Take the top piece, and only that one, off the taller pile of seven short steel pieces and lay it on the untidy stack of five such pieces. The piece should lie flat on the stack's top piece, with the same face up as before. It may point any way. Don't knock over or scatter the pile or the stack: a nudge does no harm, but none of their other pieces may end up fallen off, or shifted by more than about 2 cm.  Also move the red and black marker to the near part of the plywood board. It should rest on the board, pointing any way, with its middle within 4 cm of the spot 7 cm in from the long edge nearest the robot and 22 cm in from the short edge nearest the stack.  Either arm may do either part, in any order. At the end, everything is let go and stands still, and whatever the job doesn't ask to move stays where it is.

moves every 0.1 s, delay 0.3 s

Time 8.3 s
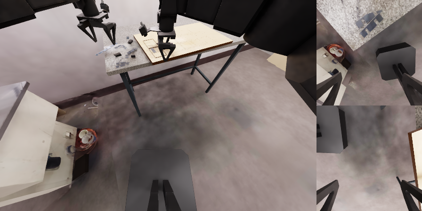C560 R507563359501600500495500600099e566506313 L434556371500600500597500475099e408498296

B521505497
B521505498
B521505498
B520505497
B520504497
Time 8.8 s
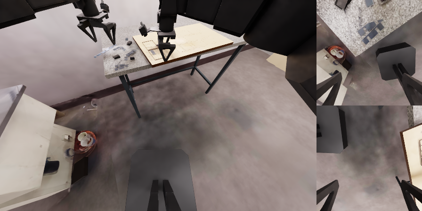C560 R507563359501600500495500600099e566506313 L434556371500600500597500475099e408498296

B520504497
B520504497
B520504497
B520505498
B520505498
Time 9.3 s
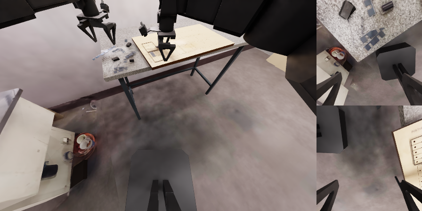C560 R507563359501600500495500600099e566506313 L434556371500600500597500475099e408498296

B520505497
B521504497
B521504497
B521504497
B520505497
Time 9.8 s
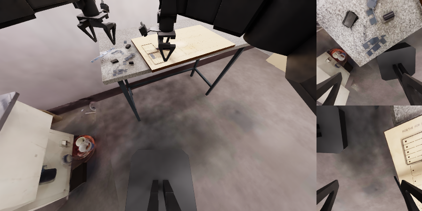C560 R507563359501600500495500600099e566506313 L434556371500600500597500475099e408498296

B520505498
B520505498
B520504498
B520504497
B520504497
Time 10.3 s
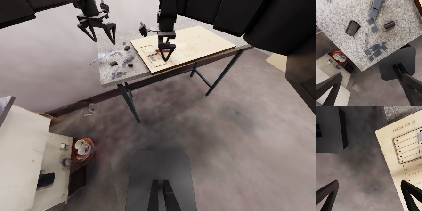C560 R507563359501600500495500600099e566506313 L434556371500600500597500475099e408498296

B520504497
B521505497
B521505497
B521505497
B521505497
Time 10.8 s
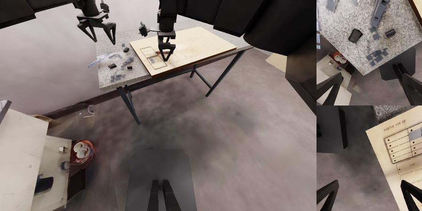C560 R507563359501600500495500600099e566506313 L434556371500600500597500475099e408498296

B520505498
B520504498
B520504497
B520504497
B520504497
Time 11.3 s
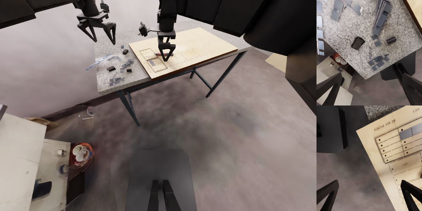C560 R507563359501600500495500600099e566506313 L434556371500600500597500475099e408498296

B520505497
B520505497
B520505497
B520505498
B521504498
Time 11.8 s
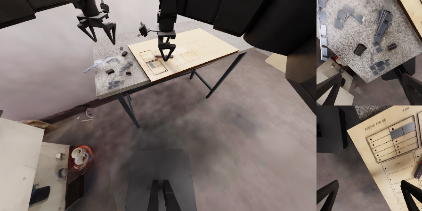C560 R507563359501600500495500600099e566506313 L434556371500600500597500475099e408498296

B521504498
B521504497
B520505497
B520505497
B520505497
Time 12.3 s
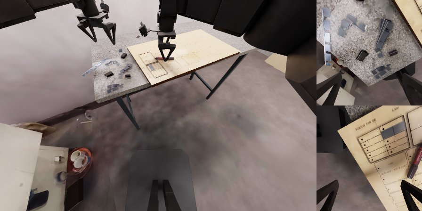C560 R507563359501600500495500600099e566506313 L434556371500600500597500475099e408498296

B520505497
B520504497
B520504497
B520504498
B520505498
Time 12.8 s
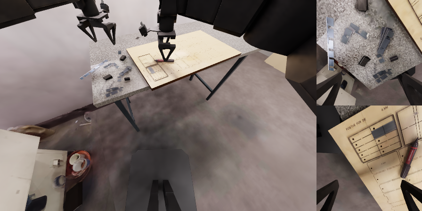C560 R507563359501600500495500600099e566506313 L434556371500600500597500475099e408498296

B520505497
B521505497
B521505497
B521504497
B520504497
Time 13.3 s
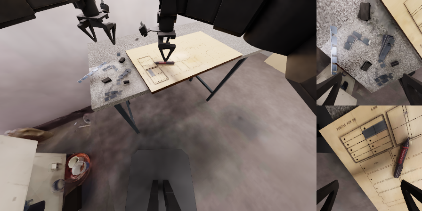C560 R507563359501600500495500600099e566506313 L434556371500600500597500475099e408498296

B520504498
B520505498
B520505497
B520505497
B520505497
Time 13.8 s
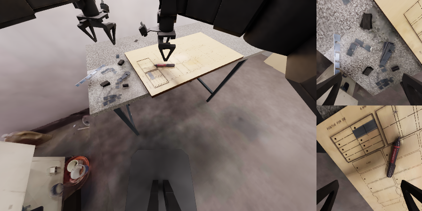C560 R507563359501600500495500600099e566506313 L434556371500600500597500475099e408498297

B520504497
B520504497
B521504497
B521505498
B521505498
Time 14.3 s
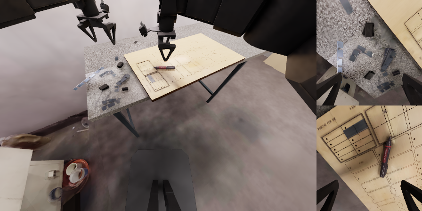C560 R507563359501600500495500600099e566506313 L434556371500600500597500475099e408498296

B520505497
B520505497
B515504498
B510503499
B506502499
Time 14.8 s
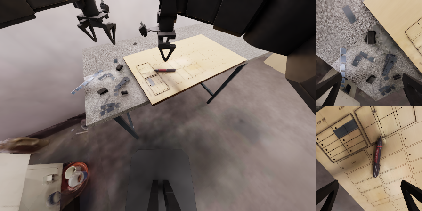C560 R507563359501600500495500600099e566506312 L434556371500600500597500475099e408498296

hold
hold
hold
hold
R500507502500500500460 L501509501500500500460
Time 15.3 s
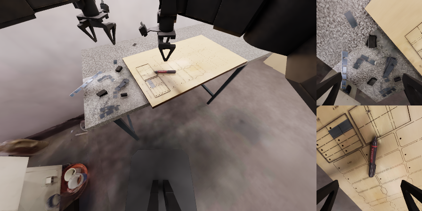C560 R507563359501600500495500600099e566506313 L434556371500600500597500475099e408498296

R501513503501500500460 L502519503500500500460
R502522503500501500463 L502531503500500500460
R502529501498501500483e492501501 L504541502499501501474e511510509
R503531500497501499500e489499501 L503537501498501502489e513506509
R506527502499501496500 L502532502
R500519504 L503532503
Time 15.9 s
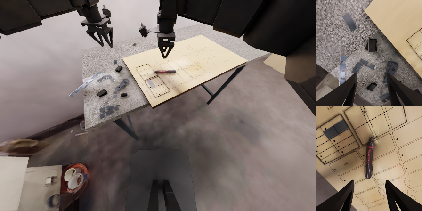C560 R507566361498600502495498600048e566506313 L435563373502600501597499475044e409501298

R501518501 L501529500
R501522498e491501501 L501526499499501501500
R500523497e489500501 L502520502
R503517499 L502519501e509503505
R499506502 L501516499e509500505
